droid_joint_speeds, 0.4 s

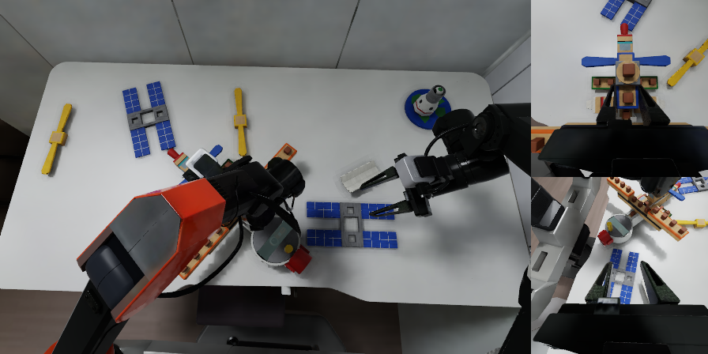R joints 1 129 -98 72 55 -111, 330 -159 154, -24 77 -59, 96 28 -3, 45. L joints -44 136 -95 53 47 -101, 359 150 76, 41 57 -71, 81 -59 0, 31. Camera 178 23 690, 32 2 -95, 8 -100 0

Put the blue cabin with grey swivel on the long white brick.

[0.00, 0.00, 0.00, 0.00, 0.00, 0.00, 0.53, -0.01, 0.04, 0.07, -0.11, -0.01, -0.01, 1.00]
